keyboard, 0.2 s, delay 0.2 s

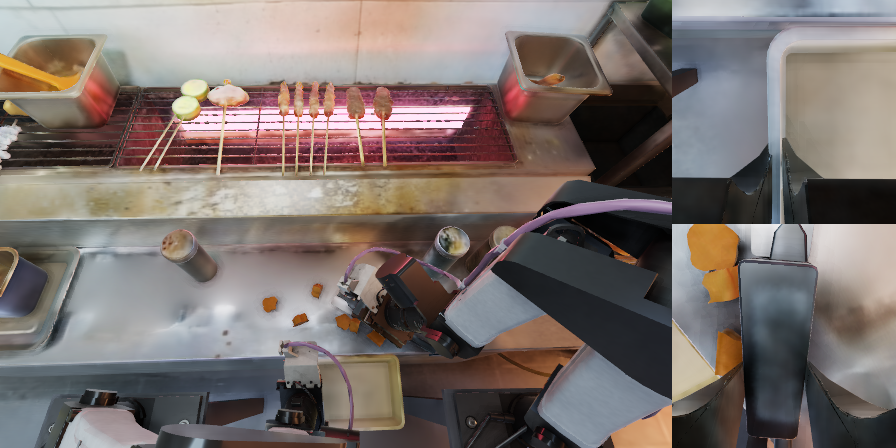R 106 655 125, -40 89 23, 50 1 87, 38. L -41 730 -8, 9 83 54, 99 -12 2, 4. Camera 699, 1 88 47, 100 -1 0

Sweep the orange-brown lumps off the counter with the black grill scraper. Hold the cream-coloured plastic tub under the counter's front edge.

R> a5 s12 q7 x38 L> x4
